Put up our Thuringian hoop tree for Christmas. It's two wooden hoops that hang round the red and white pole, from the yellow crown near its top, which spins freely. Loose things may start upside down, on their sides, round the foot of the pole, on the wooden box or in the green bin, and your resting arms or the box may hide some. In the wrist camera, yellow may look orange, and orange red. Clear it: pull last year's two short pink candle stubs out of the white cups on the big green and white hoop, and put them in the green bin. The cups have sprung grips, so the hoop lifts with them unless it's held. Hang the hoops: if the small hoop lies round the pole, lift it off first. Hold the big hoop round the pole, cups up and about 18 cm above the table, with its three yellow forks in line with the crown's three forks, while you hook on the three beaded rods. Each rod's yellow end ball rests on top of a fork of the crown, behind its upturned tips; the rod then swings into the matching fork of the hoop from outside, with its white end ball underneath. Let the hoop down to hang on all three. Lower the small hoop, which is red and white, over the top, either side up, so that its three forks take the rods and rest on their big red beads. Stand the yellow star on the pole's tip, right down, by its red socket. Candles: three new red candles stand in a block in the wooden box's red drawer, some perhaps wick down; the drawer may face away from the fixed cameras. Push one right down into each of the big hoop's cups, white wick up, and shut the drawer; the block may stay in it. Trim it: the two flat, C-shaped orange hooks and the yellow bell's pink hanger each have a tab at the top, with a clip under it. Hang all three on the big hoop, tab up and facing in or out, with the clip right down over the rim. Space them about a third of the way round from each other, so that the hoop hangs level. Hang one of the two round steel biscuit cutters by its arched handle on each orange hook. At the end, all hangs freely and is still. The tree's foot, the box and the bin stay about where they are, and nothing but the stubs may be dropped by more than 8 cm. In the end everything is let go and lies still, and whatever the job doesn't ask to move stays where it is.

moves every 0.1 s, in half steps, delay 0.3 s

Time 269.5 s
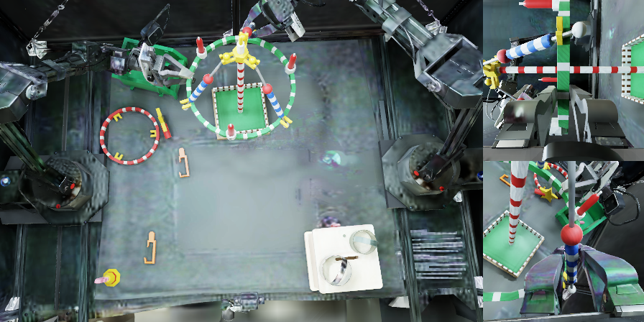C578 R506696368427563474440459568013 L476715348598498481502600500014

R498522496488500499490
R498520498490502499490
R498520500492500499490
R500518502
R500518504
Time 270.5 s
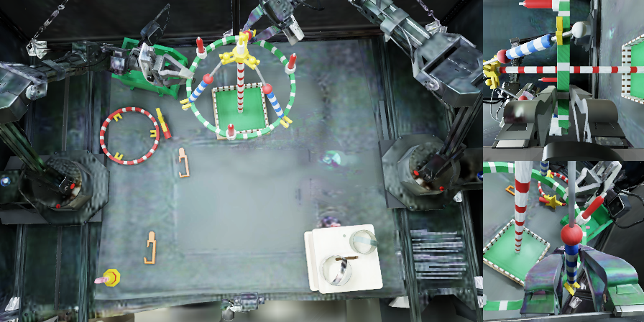C578 R506698366426560469440464571013 L476715348598498481502600500014

R502502504
hold
hold
hold
hold
R502504502
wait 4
R500502502500502498518
R500500502500502500518
R500498502500500500515
R500492496
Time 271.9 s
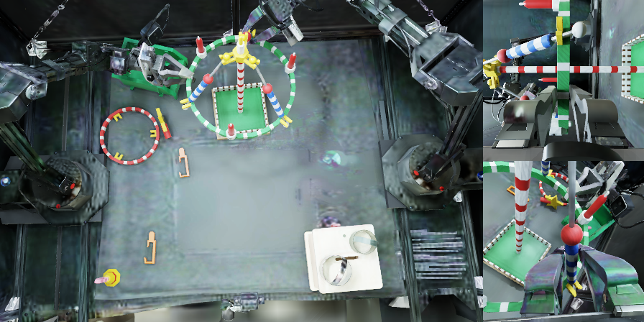C578 R506699366427560468440464571014 L476715348598498481502600500014

R498494494
R496492496
R496492496
R496494496
R498492498
R498494496
R498494498
R498494498
R500494500
R500494500
R500496500
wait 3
R520484507
R537470514
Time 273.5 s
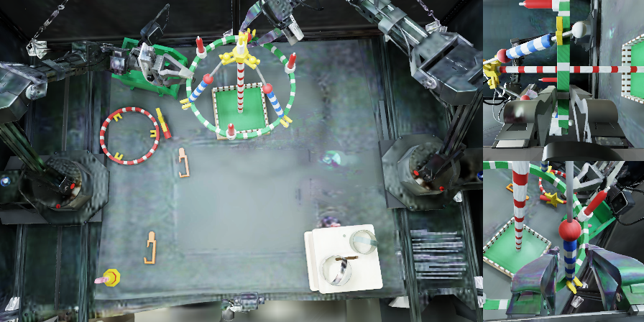C578 R506700367427560468440465572029 L476715348598498481502600500014

R551460523
R558458530
R541472523
R521488511
R506500504
R502502502
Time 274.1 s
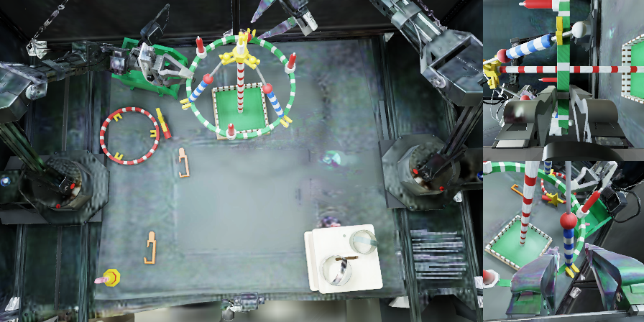C578 R515692370426560468440464571029 L476715348598498481502600500014

R502502502
R502504502
R502504502
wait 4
L500506500500502498490
L500514500
L500518502
L500520502
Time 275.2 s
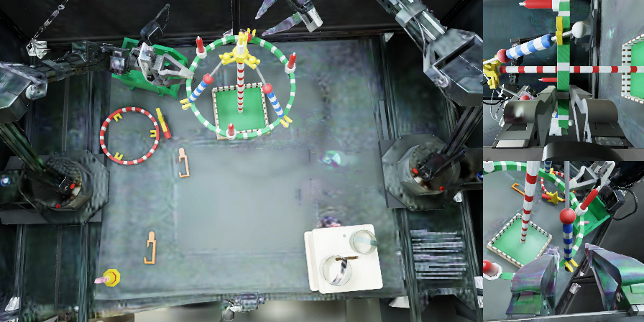C578 R515692370427560468440464571029 L476715348598498481502600500014

L500522504
L500522504
L500516504
L500510504
L500510502
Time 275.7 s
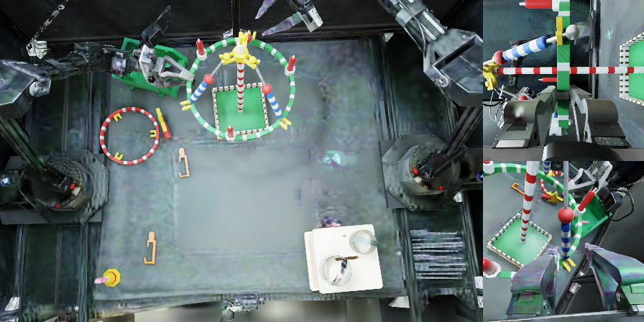C578 R515692370427560468440464571029 L476717347598497480503600501014

L500510504
L500508504
L500508502
L500506502
L500504500
L500504500
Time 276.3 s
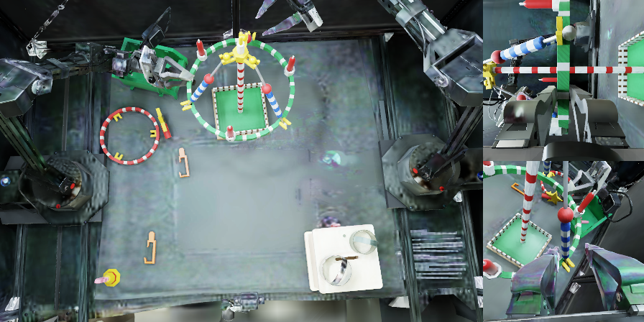C578 R515692370427560468440464571029 L476718348598497480503600500014

hold
L498504498
L498504498
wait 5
L500502498500500500524
L500502500500500500524
L500500500498500500519
hold
hold
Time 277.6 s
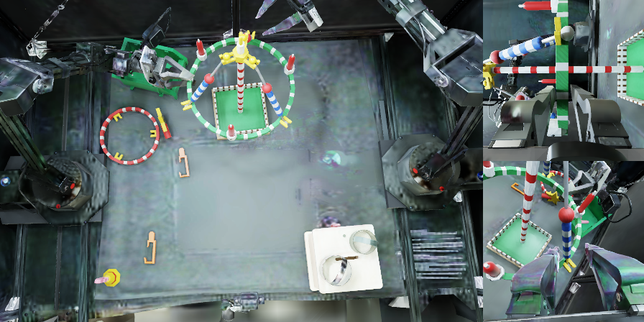C578 R515692370427560468440464571029 L476719348598497480503600501026

hold
hold
hold
hold
hold
hold
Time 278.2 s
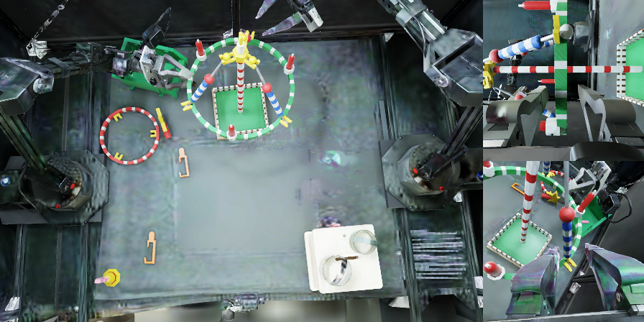C578 R515692370427560468440464571029 L476719348598497480503600500036

L476500504
L451502511
L431502516
L425502515
L453514489505492512511
L478524465510486527511
L497534448514482535507
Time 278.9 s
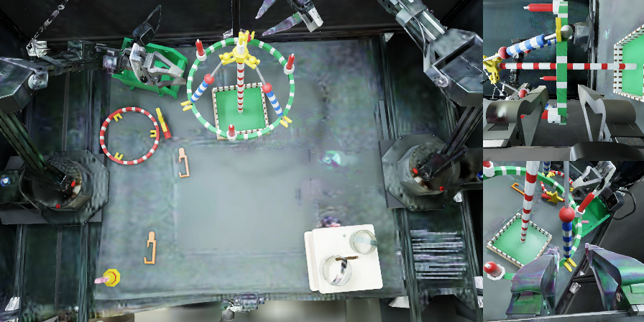C578 R515692370427560468440464571029 L467719350598496480503600499036

L501538446516482537500
L505542448516482537500
L507544452516480537500
L509544454516480537500
L511544457516482539500
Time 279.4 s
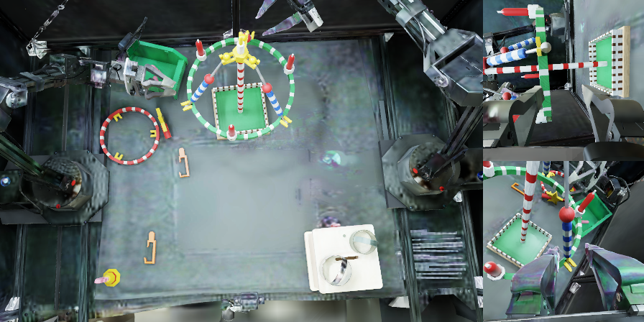C578 R515692370427560468440464571029 L464725344598517493483598505047

L513544457516482539500
L513544457514482539500
L513542455511482541500
L509542452509482541500
L507538454511484541500
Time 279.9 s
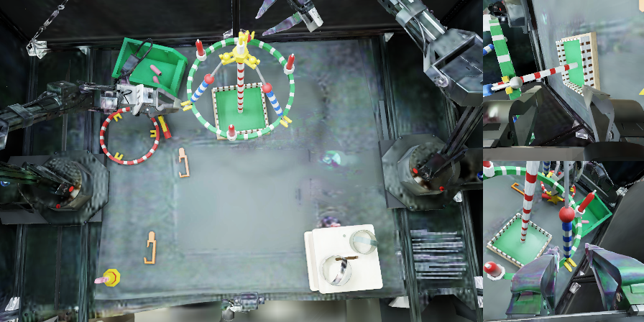C578 R515692370427560468440464571029 L467734335589544511455589512047

L503536456511484543500
L501532458513482543500
L502524462518484539500
L506516462522482537500
L508514462522482535500
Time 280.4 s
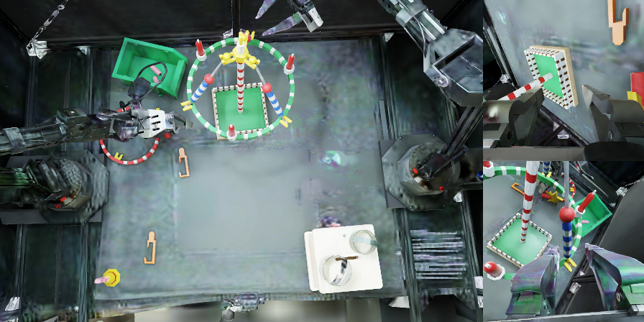C578 R515692370427560468440464571029 L469742325570566526430570510047

L505518456524482538500
L503518454524480536500
L499518448522480535500
L497518446522480535500
L494518441522480537500
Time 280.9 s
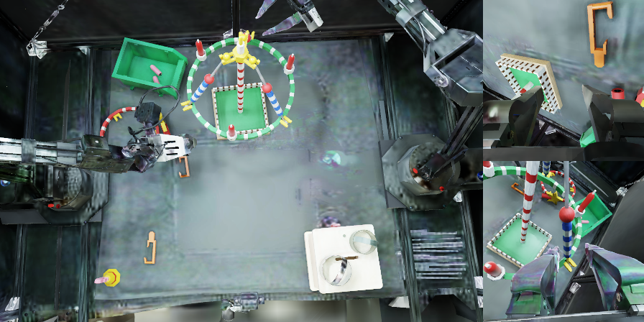C578 R515692370427560468440464571029 L469747315545577544412547507047

L494514439522480535500
L496506462517486523500
L498504466515488521500
L498502468515486521500
L498502464515488521500
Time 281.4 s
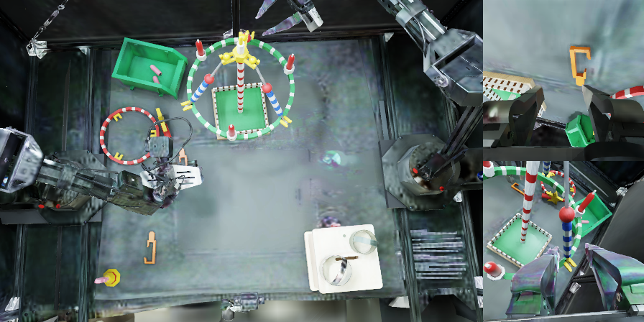C578 R515692370427560468440464571029 L468751302517579560403523498047

L500500476511492513500
L501498480509494511500
L501498484509494513500
L501496480509496511500
L501496482509496511500
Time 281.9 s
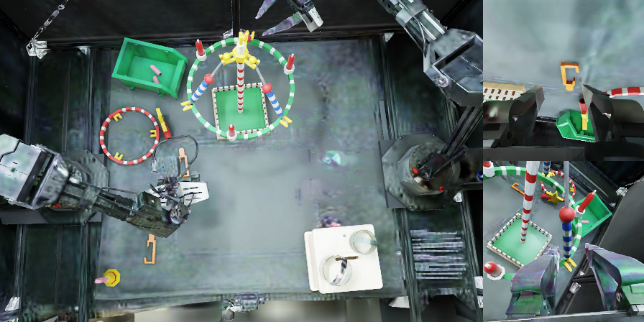C578 R515692370427560468440464571029 L466753296500575566401510489047

L501496484509496511500
L503496484507498510500
L503496484507498508500
L503496490508498506500
L502494494506500504500
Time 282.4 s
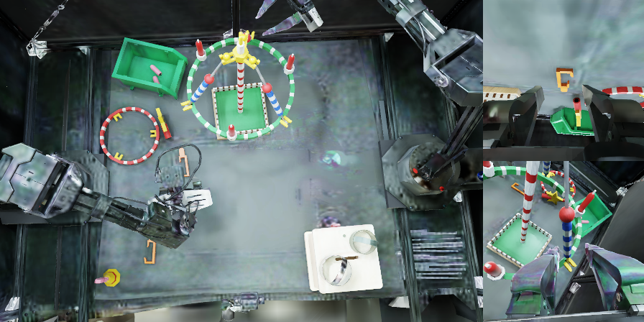C578 R515692370427560468440464571029 L466753292492573568401504485047

L504494500
L504494500
L502494502
L504494502
L504496502
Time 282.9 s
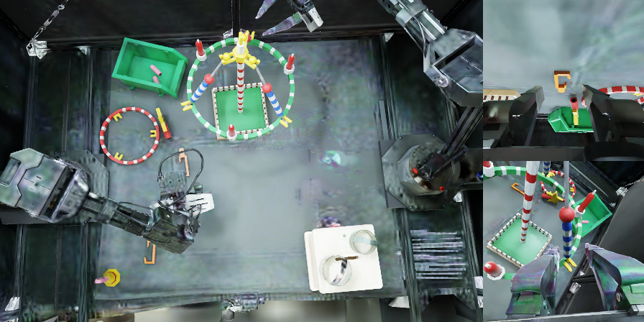C578 R515692370427560468440464571029 L466753290488572569402501483047

L502498502
hold
hold
hold
hold
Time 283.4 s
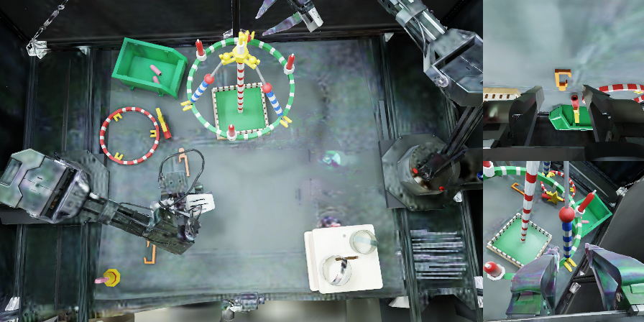C578 R515692370427560468440464571029 L466753290488570570401500483047

hold
L497514516
L496528528
L492534536
L488528533
L488526529
L488524525
L488520525
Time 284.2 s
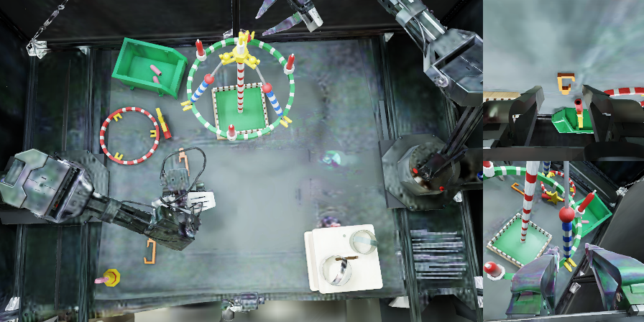C578 R515692370427560468440464571029 L467756293490570570401501486047

L487518523
L489516521
L487516521
L487518523
L487514517
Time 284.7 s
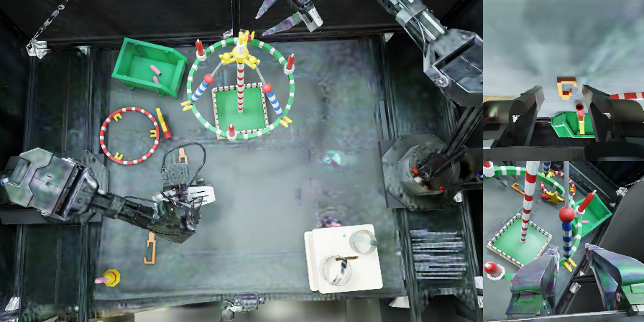C578 R515692370427560468440464571029 L466760296490570570401501486047

L487510515
L489506509
L489504509
L489504509
L490504507
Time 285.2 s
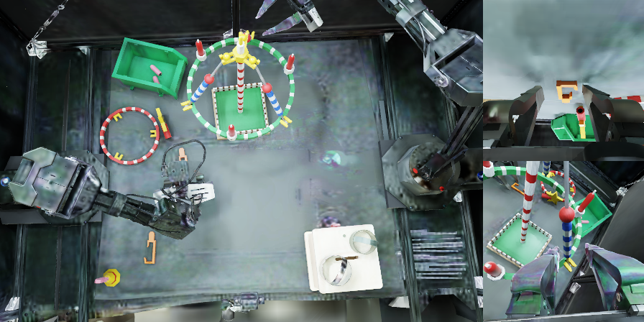C578 R515692370427560468440464571029 L466762298490570570401501486047

L492504505
L494502504
hold
hold
hold
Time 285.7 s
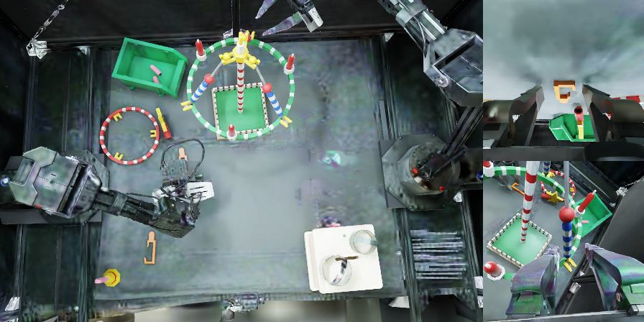C578 R515692370427560468440464571029 L465762299489570570401500485047

hold
L500500500500500500460
L500500500500500500460
L500500500500500500465
L500500500500500500473
L500500500500500500473
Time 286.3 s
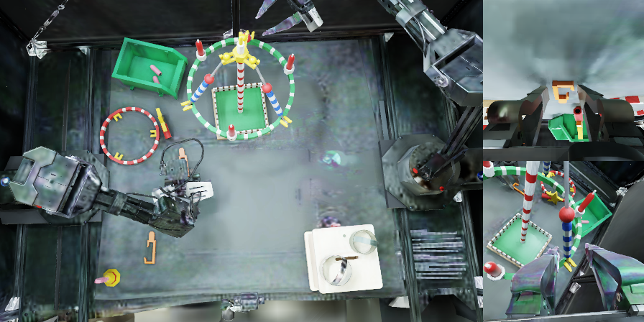C578 R515692370427560468440464571029 L465762299489570570401500484031

L500500500500500500473
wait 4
R500486474498490504505 L500476500
R497474448496478508505 L502454500
R500464436493472510500 L508438499502504496490
R500460432495472510500 L516432495503508490490
R504458436495472510500 L525430490503512486490
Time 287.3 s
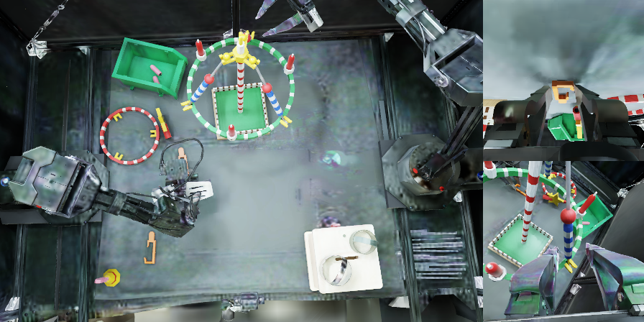C578 R516691369427559466438464570031 L464761300488570571401499484027

R504458438497472510500 L529430488505516486490
R515442419493462514500 L547412479512528475490
R524424401493452520500 L562396474516538465490
R529418386491444521500 L572384466519546459490
R528420381491442523500 L572384468521548459490
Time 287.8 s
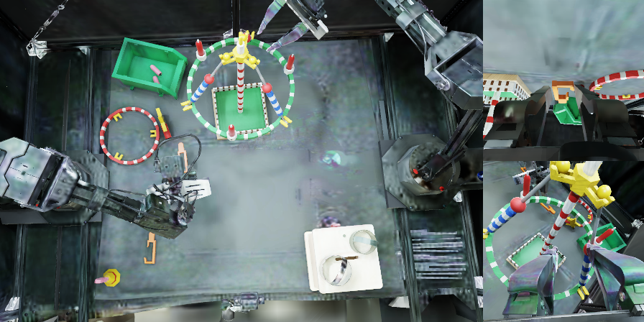C578 R517684354434552446426464556033 L467747299499567574401507492027

R518432375491442523500 L574382471521546457490
R508440368490444525500 L576382471521546457490
R508444368490444525500 L578378473521548457490
R512446371488444525500 L580378475521548459490
R514460411493460518500 L585374485521548459490
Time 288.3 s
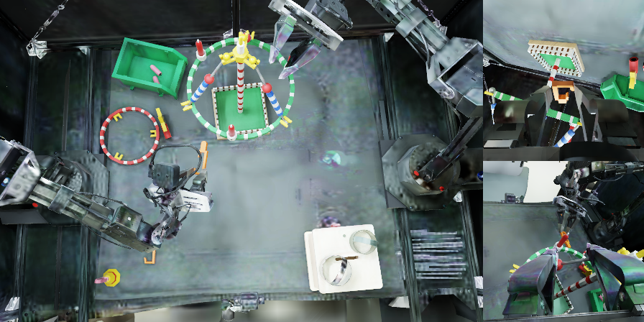C578 R522671332452538421416455529033 L481725294538553576408533523027

R509472448495478510500 L589370494521548459490
R505484478500492506500 L590364506523546457490
R504488492 L589362512523544457490
R504492494 L588358508523544459490
R502492496 L586348505523544459490
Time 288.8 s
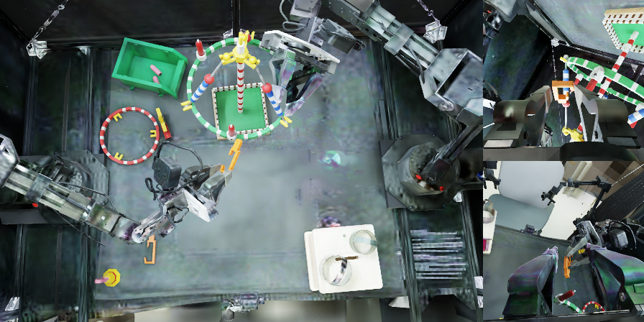C578 R524663312474527407416446507033 L498700291574525562435551557027

R500494496 L556388500516530471490
R502496496 L526434496511514485490
R502496496 L511460489504506492490
R502496496 L507468490502504494490
L504470492502502494490
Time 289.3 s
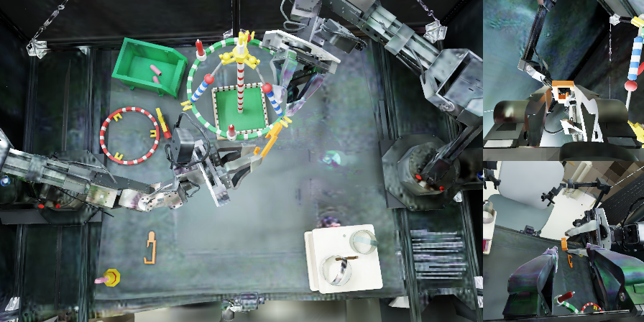C578 R524662312474527407417445507033 L514678294591499541466554577027

L502472492502502494490
L502478494
L500486496
L500492494
L500494496
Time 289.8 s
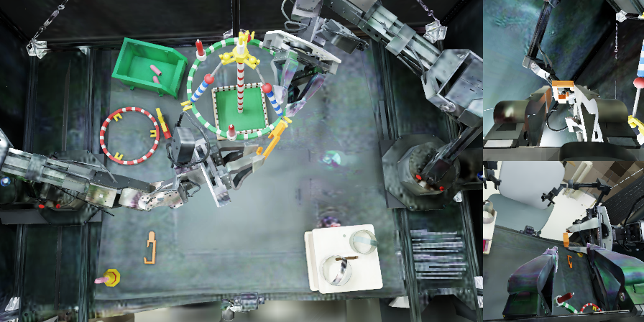C578 R524662311474527407417444506033 L515675293592497540468554578027

hold
hold
hold
hold
R495504482
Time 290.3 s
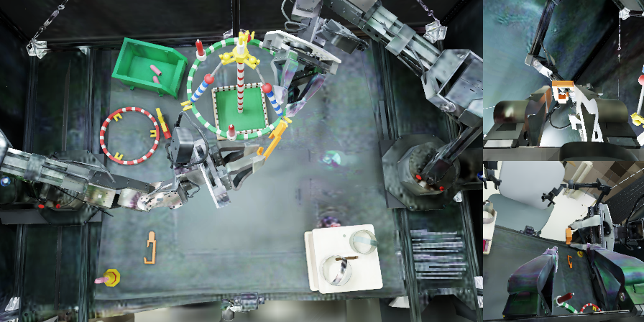C578 R524662311475527407417444506033 L515674293592496539469554578027

R492508465
R491514457498500500500
R492516467
R493514478
R493514482
R495514482
R495512484
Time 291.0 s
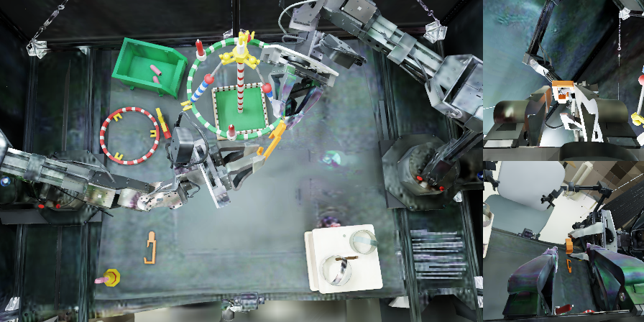C578 R523662305475527407418443506033 L515674293592496539469554578027

R497512486
R497512488
R497512490
R497512490
R497512492
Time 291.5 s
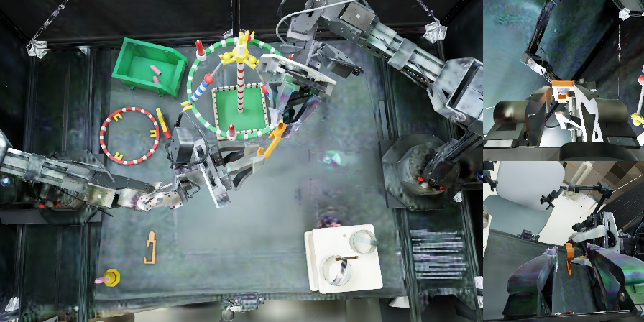C578 R522663301475527407418443506033 L515674293592496539469554578027

R498510494
R498508496
R500508500
R500510500
R500510500
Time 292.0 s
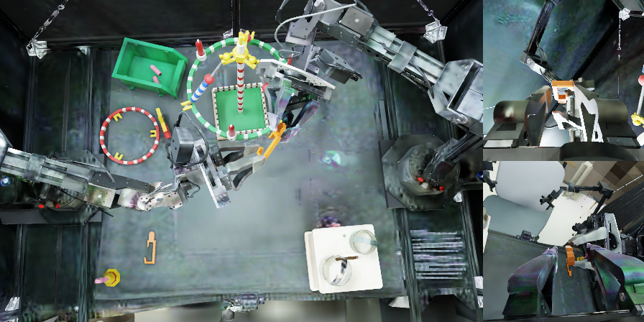C578 R522664300475527407418443506033 L515674293592496539469554578027

R498508500
R498504500
hold
hold
hold
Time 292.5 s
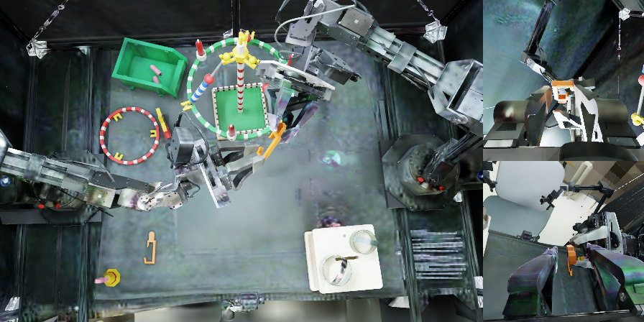C578 R522665299475527407418444506033 L515674293592496539469554578027

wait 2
R500502500498500500467
R500502500498500500467
R500500500500500500480
R498500502500500500493
R500500502500500500493
R500500502500500500493
hold
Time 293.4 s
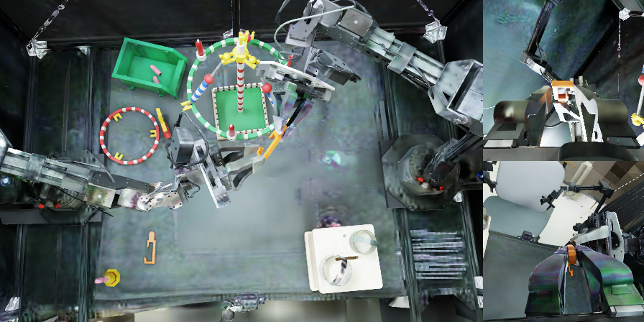C578 R522665299475526407417444507007 L515674293592496539469554578026

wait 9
L500500502500500500521
L500500502500500500521
L500500500500500500518
hold
R500496498
R500496498
hold
hold
